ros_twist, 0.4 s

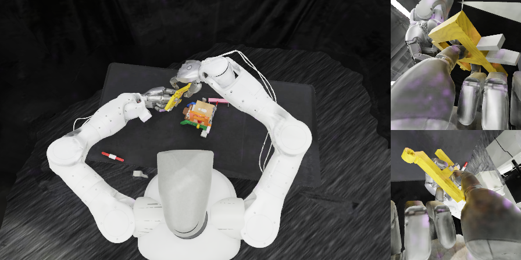R 488 41 388, -9 23 -97, -64 -76 -12, 32, tips -46 -75 199, -44 -114 199, -24 -78 98, -3 -82 92, 18 -87 80. L 476 60 345, -30 -93 24, 60 -37 -71, 13, tips -41 82 193, -42 103 194, -25 75 101, -5 78 96, 15 80 86. Camera 42 -27 1288, 30 1 -96, 2 -100 -1

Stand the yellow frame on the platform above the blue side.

right_twist: {linear: {x: -0.001, y: 0.007, z: -0.026}, angular: {x: 0.00, y: 0.00, z: 0.00}}
right_gripper: {position: 0.034}
right_thumb: {thumb_x: 0.000, thumb_y: 0.000, thumb_z: 0.000}
right_index: {index_x: 0.000, index_y: 0.000, index_z: 0.000}
right_middle: {middle_x: 0.000, middle_y: 0.000, middle_z: 0.000}
right_ring: {ring_x: 0.000, ring_y: 0.000, ring_z: 0.000}
right_little: {little_x: 0.000, little_y: 0.000, little_z: 0.000}
left_twist: {linear: {x: 0.000, y: 0.000, z: 0.000}, angular: {x: 0.00, y: 0.00, z: 0.00}}
left_gripper: {position: 0.000}
left_thumb: {thumb_x: 0.000, thumb_y: 0.000, thumb_z: 0.000}
left_index: {index_x: 0.000, index_y: 0.000, index_z: 0.000}
left_middle: {middle_x: 0.000, middle_y: 0.000, middle_z: 0.000}
left_ring: {ring_x: 0.000, ring_y: 0.000, ring_z: 0.000}
left_little: {little_x: 0.000, little_y: 0.000, little_z: 0.000}
